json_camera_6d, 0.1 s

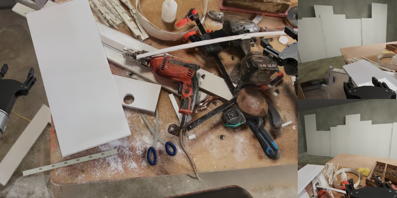R 299 -140 726, -46 -69 56, 88 -46 15, 64. L -342 -71 816, 10 -79 61, 99 15 3, 64. Camera 942, 0 -32 -95
{"right": {"position": [0.299, -0.140, 0.726], "rotation": [-0.154, -0.555, -0.818, 0.876, -0.459, 0.146], "gripper": 0.064}, "left": {"position": [-0.342, -0.071, 0.816], "rotation": [0.113, -0.597, -0.794, 0.988, 0.149, 0.029], "gripper": 0.064}}

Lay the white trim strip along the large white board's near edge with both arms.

{"right": {"position": [0.252, -0.125, 0.735], "rotation": [-0.288, -0.563, -0.775, 0.804, -0.582, 0.124], "gripper": 0.064}, "left": {"position": [-0.340, -0.045, 0.811], "rotation": [0.241, -0.656, -0.715, 0.956, 0.288, 0.058], "gripper": 0.064}}
